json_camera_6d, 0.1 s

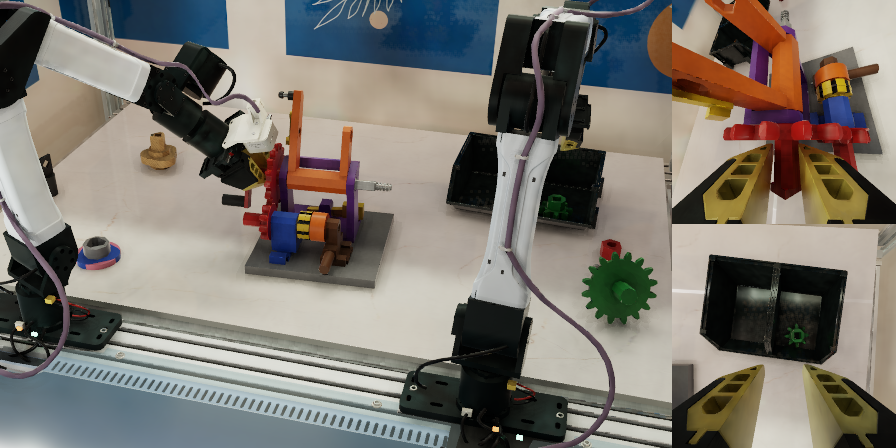R 334 -128 1365, 8 54 84, 98 11 -17, 37. L -112 -78 1347, 72 50 48, -18 80 -57, 22. Camera 756, 0 -85 -52
{"right": {"position": [0.334, -0.128, 1.365], "rotation": [0.189, -0.832, 0.521, 0.979, 0.115, -0.171], "gripper": 0.037}, "left": {"position": [-0.112, -0.078, 1.347], "rotation": [0.673, -0.318, -0.668, -0.182, 0.803, -0.567], "gripper": 0.022}}

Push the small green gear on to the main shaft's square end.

{"right": {"position": [0.354, -0.107, 1.379], "rotation": [0.146, -0.849, 0.507, 0.988, 0.104, -0.111], "gripper": 0.038}, "left": {"position": [-0.112, -0.078, 1.347], "rotation": [0.673, -0.318, -0.668, -0.182, 0.803, -0.567], "gripper": 0.000}}
